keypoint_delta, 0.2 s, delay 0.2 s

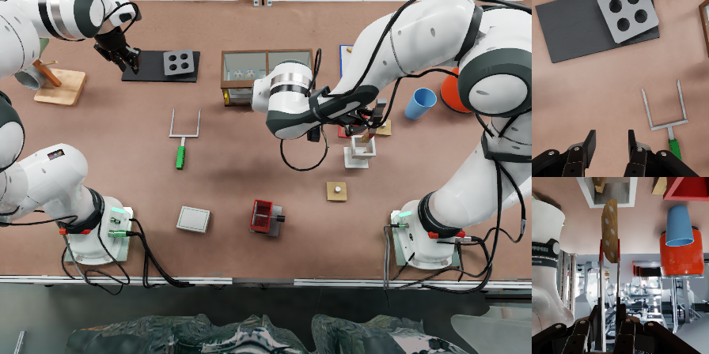R 300 767 467, 96 26 -3, 3 1 100, 27. L -434 793 666, 0 100 0, 97 0 -26, 41. Camera 1034, -1 93 36, 100 1 0

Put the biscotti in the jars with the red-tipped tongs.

R500498499501500506500500497 L500500500495500501504500498
